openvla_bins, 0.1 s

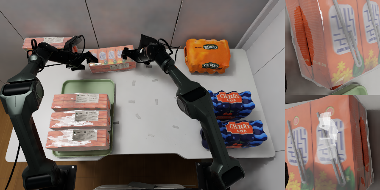R -53 -191 944, -50 -7 86, 85 13 50, 100. L -263 -155 922, 59 7 80, 79 -23 -56, 99. Camera 862, 2 -40 -92

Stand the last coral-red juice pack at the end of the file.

128 128 128 128 128 128 254 129 128 128 128 128 128 255
